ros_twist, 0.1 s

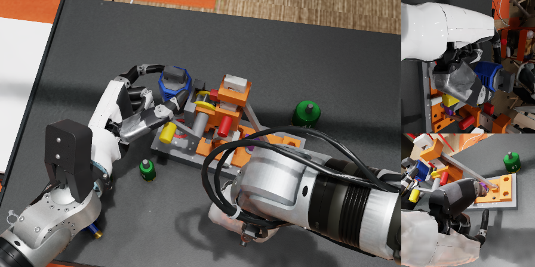R 312 -100 130, 73 -24 -63, -59 23 -77, 27, tips 10 83 183, 0 126 182, -11 82 116, -28 85 117, -46 87 119. L 422 51 176, 58 -81 9, -80 -54 28, 42, tips 6 -72 186, -4 -133 182, -16 -84 118, -33 -83 117, -51 -87 118. Camera 93 -33 765, 40 6 -91, 14 -99 0

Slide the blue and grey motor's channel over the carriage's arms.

right_twist: {linear: {x: 0.000, y: 0.000, z: 0.000}, angular: {x: 0.00, y: 0.00, z: 0.00}}
right_gripper: {position: 0.035}
right_thumb: {thumb_x: 0.000, thumb_y: 0.000, thumb_z: 0.000}
right_index: {index_x: 0.000, index_y: 0.000, index_z: 0.000}
right_middle: {middle_x: 0.000, middle_y: 0.000, middle_z: 0.000}
right_ring: {ring_x: 0.000, ring_y: 0.000, ring_z: 0.000}
right_little: {little_x: 0.000, little_y: 0.000, little_z: 0.000}
left_twist: {linear: {x: 0.000, y: 0.000, z: 0.000}, angular: {x: 0.00, y: 0.00, z: 0.00}}
left_gripper: {position: 0.000}
left_thumb: {thumb_x: 0.000, thumb_y: 0.000, thumb_z: 0.000}
left_index: {index_x: 0.000, index_y: 0.000, index_z: 0.000}
left_middle: {middle_x: 0.000, middle_y: 0.000, middle_z: 0.000}
left_ring: {ring_x: 0.000, ring_y: 0.000, ring_z: 0.000}
left_little: {little_x: 0.000, little_y: 0.000, little_z: 0.000}
